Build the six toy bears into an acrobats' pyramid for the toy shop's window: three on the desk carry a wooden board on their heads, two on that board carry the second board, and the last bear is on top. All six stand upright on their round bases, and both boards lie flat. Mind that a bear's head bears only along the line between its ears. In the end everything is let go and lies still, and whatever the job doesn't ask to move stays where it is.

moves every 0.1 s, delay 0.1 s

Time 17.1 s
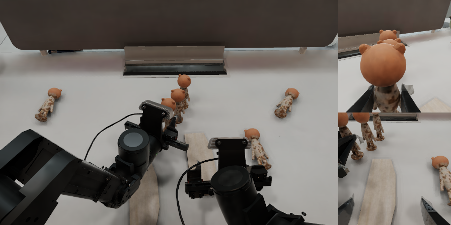C548 R529633329492550587600501508086 L502633366542511590591500458031

L502492501
L502493501
L501495501
L501497500
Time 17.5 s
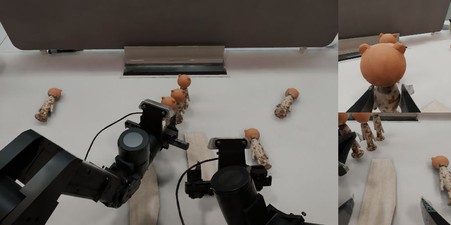C548 R529633329492550587600501508086 L502631366542509590591500458031

hold
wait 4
L500504501
L501509502
L501515501
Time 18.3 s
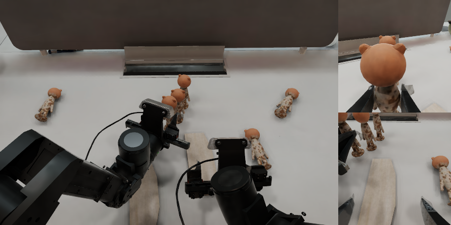C548 R529633329492550586600501508086 L503631366542508590591499458031

L500518501
L500513501
L500509500
L500505500
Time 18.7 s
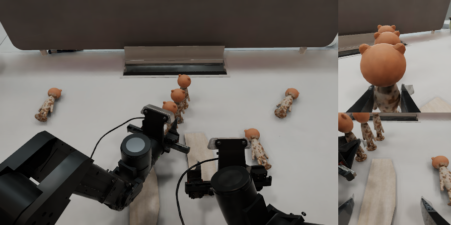C548 R529633329492550586600501508086 L503637366542508590591499458031

L499503500
R502493506502498500500 L500502500500500501536
R505486512504496500500 L500502500500500501536
R510476518506492500500 L499503500500500501528
